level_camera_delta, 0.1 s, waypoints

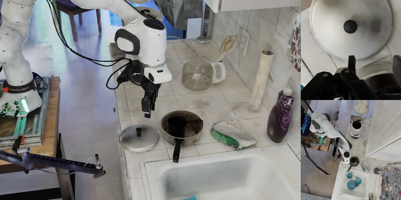R -3 750 960, -5 100 -4, 29 5 96, 45. Camera 870, 0 59 81, 100 0 0

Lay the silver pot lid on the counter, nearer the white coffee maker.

R475497500498496497499
